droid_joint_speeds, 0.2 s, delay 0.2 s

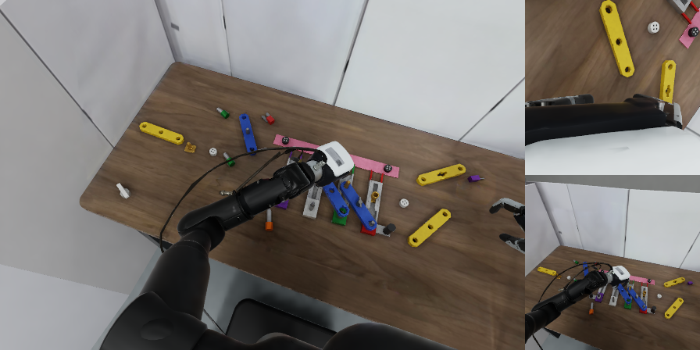R joints -67 -82 118 -11 -1 7 -43, 419 -349 136, 15 32 -94, 79 53 31, 47, tips -49 124 171, -44 188 168, -39 122 101, -55 121 97, -76 122 92. L joints -34 18 -37 -11 69 10 -58, 443 41 55, -3 4 -100, 67 -74 -5, 30, tips 29 132 176, 27 178 174, 27 120 107, 46 120 106, 67 124 106. Camera 56 99 807, 42 13 -90, 31 -95 0

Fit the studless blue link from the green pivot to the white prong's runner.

[0.00, 0.00, 0.00, 0.00, 0.00, 0.00, 0.00, 0.53, 0.000, 0.000, 0.000, 0.000, 0.000, 0.000, 0.000, 0.000, 0.000, 0.000, 0.000, 0.000, 0.000, 0.000, 0.000, 0.00, 0.00, 0.00, 0.01, 0.00, -0.01, 0.00, 0.86, 0.000, 0.000, 0.000, 0.000, 0.000, 0.000, 0.000, 0.000, 0.000, 0.000, 0.000, 0.000, 0.000, 0.000, 0.000]
